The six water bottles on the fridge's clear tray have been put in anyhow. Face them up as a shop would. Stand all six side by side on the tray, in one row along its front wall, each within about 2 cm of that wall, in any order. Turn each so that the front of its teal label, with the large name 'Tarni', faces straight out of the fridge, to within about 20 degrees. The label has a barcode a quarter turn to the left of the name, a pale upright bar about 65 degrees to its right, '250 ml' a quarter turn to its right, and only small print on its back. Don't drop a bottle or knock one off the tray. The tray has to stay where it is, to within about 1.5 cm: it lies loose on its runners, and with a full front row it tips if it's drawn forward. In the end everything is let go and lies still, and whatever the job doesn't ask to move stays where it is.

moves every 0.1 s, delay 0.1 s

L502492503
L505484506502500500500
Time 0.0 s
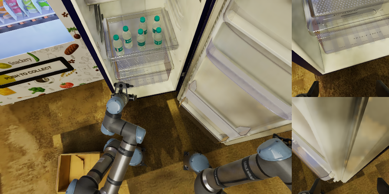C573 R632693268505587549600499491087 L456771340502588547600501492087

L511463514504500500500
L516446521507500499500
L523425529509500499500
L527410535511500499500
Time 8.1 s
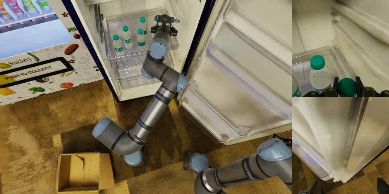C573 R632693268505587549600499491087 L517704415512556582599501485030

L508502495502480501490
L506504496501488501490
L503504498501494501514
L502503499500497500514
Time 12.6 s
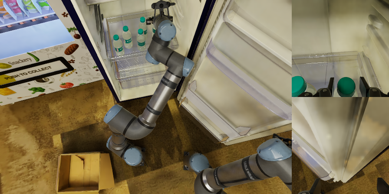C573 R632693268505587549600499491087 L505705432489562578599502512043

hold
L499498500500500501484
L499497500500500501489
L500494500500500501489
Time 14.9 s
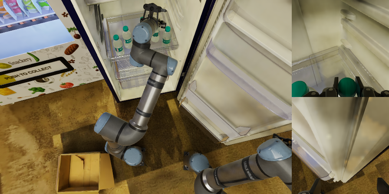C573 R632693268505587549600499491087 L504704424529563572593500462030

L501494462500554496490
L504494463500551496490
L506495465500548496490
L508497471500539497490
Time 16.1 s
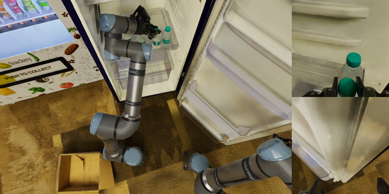C573 R632693268505587549600499491087 L507704410572561534545496411044

hold
hold
hold
hold
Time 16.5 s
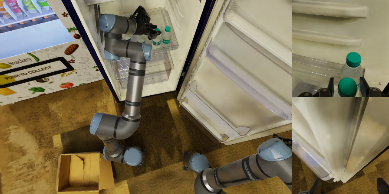C573 R632693268505587549600499491087 L507704409572561533545496411044

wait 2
L500500501499492501500
L500500501499485501500
L499501502499474503500
L499501502499465503500
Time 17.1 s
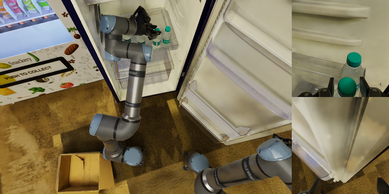C573 R632693268505587549600499491087 L507704409570561537549496413044

L498501503499459504500
L497500503499455504500
L497499502499452504500
L496499502500451504500
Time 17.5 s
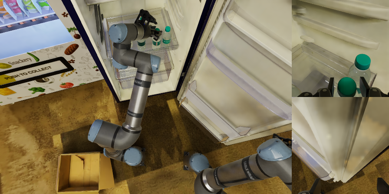C573 R632693268505587549600499491087 L507705410549565558577498436044

L496499501500450503500
L496498501500450503500
L496498500500450503500
L496498500499450503500
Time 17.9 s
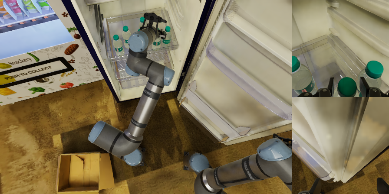C573 R632693268505587549600499491087 L506705411520567572596501473044

L496497499499450503500
L497498499499450503500
L498498499500456503500
L499498499500462502500
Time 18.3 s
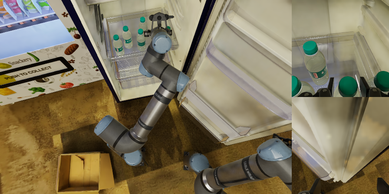C573 R632693268505587549600499491087 L504705410488568572599503515044

L500498500501474502475
L501499500501484501475
L501499501500491501475
L501500501500496501490
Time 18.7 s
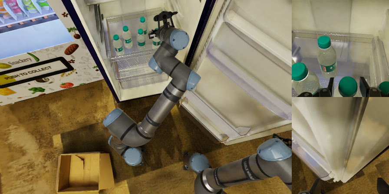C573 R632693268505587549600499491087 L504705410473568568594504534039

L501498501500498500484
L501497501500499500489
L501494501500500500489
L501493501500500500489
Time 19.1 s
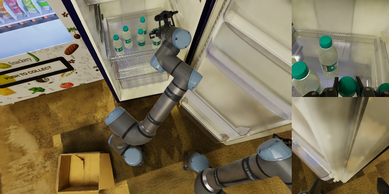C573 R632693268505587549600499491087 L504704410471568567593504537029

L501494501
L501496501
L501497501
hold
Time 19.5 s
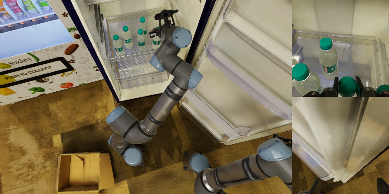C573 R632693268505587549600499491087 L504703410470568567593504537029

hold
hold
hold
hold
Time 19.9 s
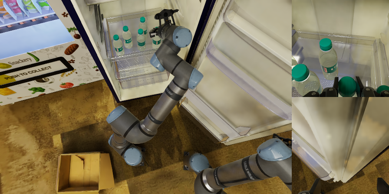C573 R632693268505587549600499491087 L504702410471568567593504537029

hold
L498501501500506500490
L495501503500513499490
L493501505500528498490
L491500506500541497490
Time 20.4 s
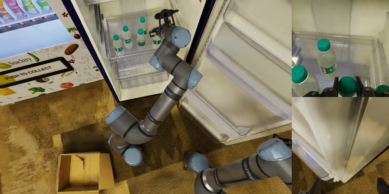C573 R632693268505587549600499491087 L504703411475568569595504530029

L493499505500553497490
L496498503500561497490
L500497500501565497490
L503496497501568496490
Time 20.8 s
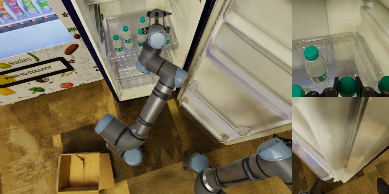C573 R632693268505587549600499491087 L503704413509570571599501486029

L507495494501566496490
L509495492501565495490
L511497491501554496490
L511499490501544496490
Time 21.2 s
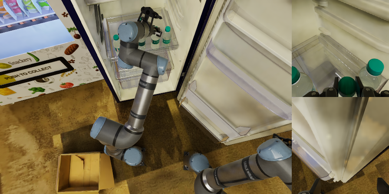C573 R632693268505587549600499491087 L505704412543570557581499442029

L508502492501529497490
L505504494500518498490
L502504497500509498514
L501503498500504499514
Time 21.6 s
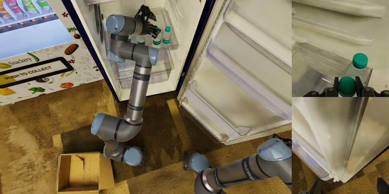C573 R632693268505587549600499491087 L507704410560568542560497420029

L500502499500502499514
L500502499500501500514
L499501499500500500512
hold
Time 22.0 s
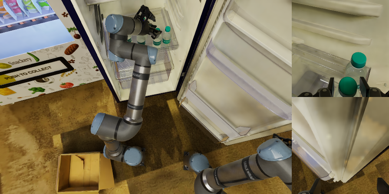C573 R632693268505587549600499491087 L507704410561568541559497419043

hold
hold
hold
hold
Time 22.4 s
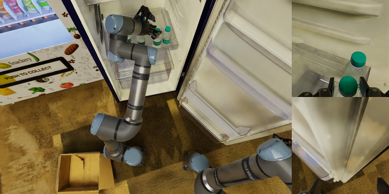C573 R632693268505587549600499491087 L507704410560568542559497419043

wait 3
L498495498
L495489495500499500500
L488482492500496500500
L481478492500493500500
L465478493500485500500
L451479493501478501500
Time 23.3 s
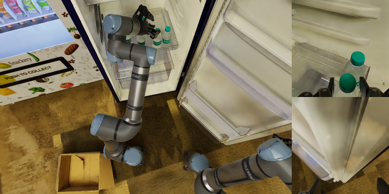C573 R632693268505587549600499491087 L504701408559568544562497422043

L442485494501473501500
L437493496500469502500
L445500497500473501500
L454505498500477501500
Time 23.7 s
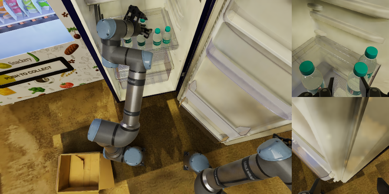C573 R632693268505587549600499491087 L490697407546569556578498438043

L468505498500484501500
L480505499500490501500
L489503499500495500500
L495502500
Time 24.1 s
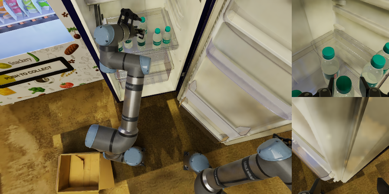C573 R632693268505587549600499491087 L482698406538569562586499448043

L498501500
hold
hold
hold
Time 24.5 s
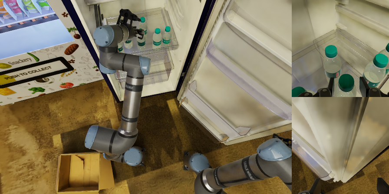C573 R632693268505587549600499491087 L482699406538569562586498449043

hold
L503506503500501500500
L505512507500503500500
L508518510500504500500
L509522513500505500500
L507518511500504500475
L505512508500503500475
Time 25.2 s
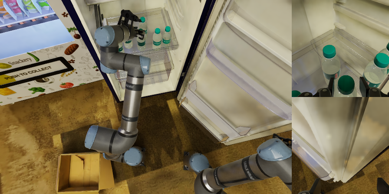C573 R632693268505587549600499491087 L483702408540569561584498446043

L502507504500501500475
L501503502
L501500502500500501484
L501499501500500501489
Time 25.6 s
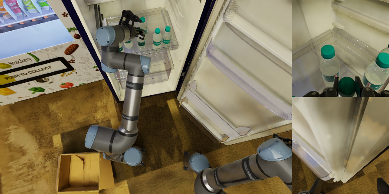C573 R632693268505587549600499491087 L484704409541568561584498445029

L500496501500500501489
L501494501500500500489
L501494501
L501496501
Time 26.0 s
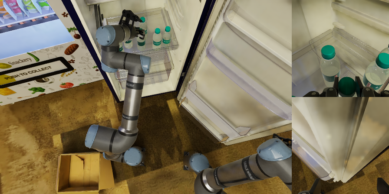C573 R632693268505587549600499491087 L484703409540569561584499445029

L501497501
hold
hold
hold
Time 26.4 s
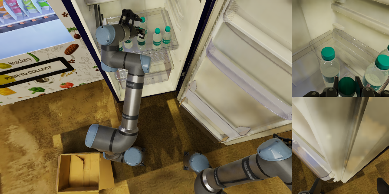C573 R632693268505587549600499491087 L484702410541568561584498445029

hold
hold
hold
L501500500500493501490
L501499501500486501490
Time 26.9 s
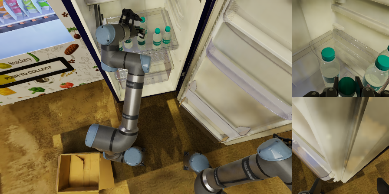C573 R632693268505587549600499491087 L484702410541568561584498446029

L503499501501471502490
L504498500501459503490
L505498499501448503490
L505498498502442503490
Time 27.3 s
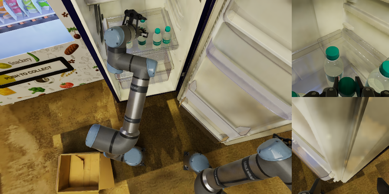C573 R632693268505587549600499491087 L485702410523570568595500468029

L506497496503438503490
L507497494503437504490
L509494492504439504490
L512495491504442505490
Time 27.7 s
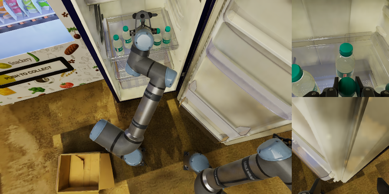C573 R632693268505587549600499491087 L486703409484570569598503520029

L511497491504454504490
L510499492503464504490
L507502494503477503490
L504504496502487502490
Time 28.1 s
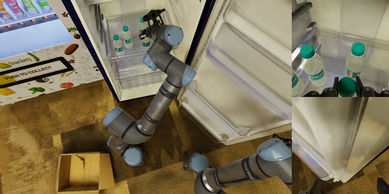C573 R632693268505587549600499491087 L489702407457568560583505555029

L502504498501493501514
L501504499501497501514
L500502500500499500514
L500501500500500500514
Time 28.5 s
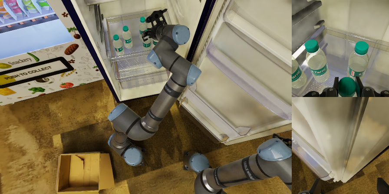C573 R632693268505587549600499491087 L490703407453567558580505560031

L500501500500500500512
hold
hold
hold
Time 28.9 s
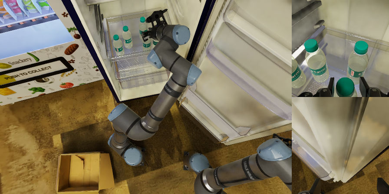C573 R632693268505587549600499491087 L490704407453567558580505560043

hold
L500500500500504500500
L500500500500509500500
L501500500500517499500
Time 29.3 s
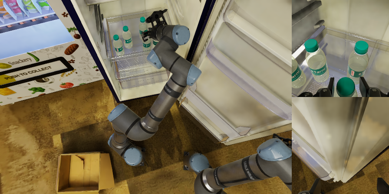C573 R632693268505587549600499491087 L490704407454567559581505558043

L501500501500524499500
L501500501499531498500
L501501501499535498500
L501500501500538498500
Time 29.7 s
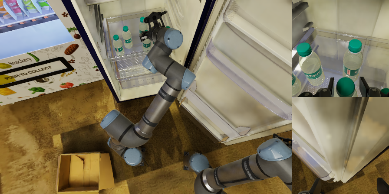C573 R632693268505587549600499491087 L490704407468568566591504540043

L502500500500539498500
L502500500500540499500
L503499500500540499500
L503499500500541498500
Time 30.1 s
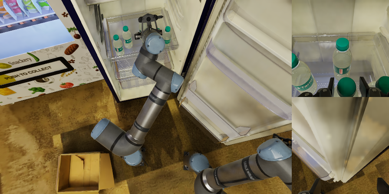C573 R632693268505587549600499491087 L490704407492569572600502509043

L503499500500542498500
L502499500500543498500
L502499499501543498500
L502499499501544497500
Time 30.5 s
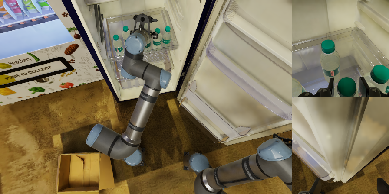C573 R632693268505587549600499491087 L491704407515570570598501478043

L502500499500544497500
L502498499500539497500
L501499499500534498500
L501499500500523498475
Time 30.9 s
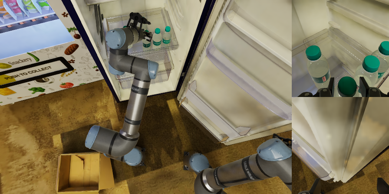C573 R632693268505587549600499491087 L492704407542569559582499443043

L500499500500515499475
L500499501500508499475
L500500501500504500490
L500498501500502500484
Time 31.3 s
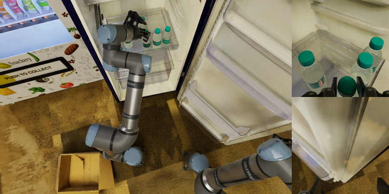C573 R632693268505587549600499491087 L492704407550569553574498433030

L500497502500501500489
L500494502500500500489
L500492501500500500489
L500494501
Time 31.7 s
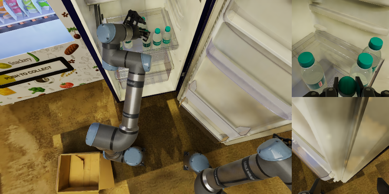C573 R632693268505587549600499491087 L492704407550569553574498432030

L500495501
L500497501
hold
hold
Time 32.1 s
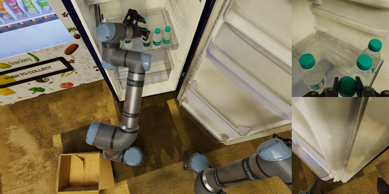C573 R632693268505587549600499491087 L492702407550569553574498432030

hold
hold
L498500503500492500490
L496501505501485501490
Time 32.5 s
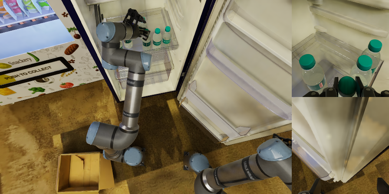C573 R632693268505587549600499491087 L492702407550569553574498432030

L494501507501470501490
L492500507501457502490
L491499505502446503490
L491498504502438503490
